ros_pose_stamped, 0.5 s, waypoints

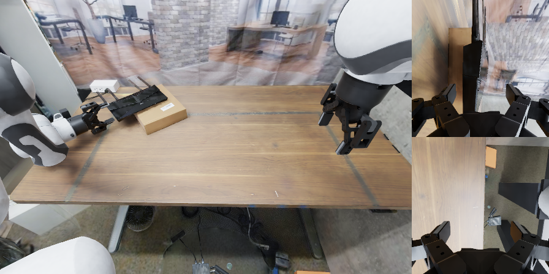R 323 -261 306, -2 -1 -100, -100 0 2, 85. L 678 460 92, 73 -68 -10, 7 -7 99, 73. Camera 16 18 628, 69 2 -72, 1 -100 -2
right_pose: {position: {x: 0.3225, y: -0.2610, z: 0.3062}, orientation: {x: 0.708, y: -0.706, z: -0.002, w: 0.013}}
right_gripper: {position: 0.0850}
left_pose: {position: {x: 0.6780, y: 0.4598, z: 0.0919}, orientation: {x: 0.681, y: 0.294, z: 0.271, w: 0.613}}
left_gripper: {position: 0.0725}

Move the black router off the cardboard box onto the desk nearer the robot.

left_pose: {position: {x: 0.7179, y: 0.4439, z: 0.0795}, orientation: {x: 0.686, y: 0.253, z: 0.229, w: 0.643}}
left_gripper: {position: 0.0727}
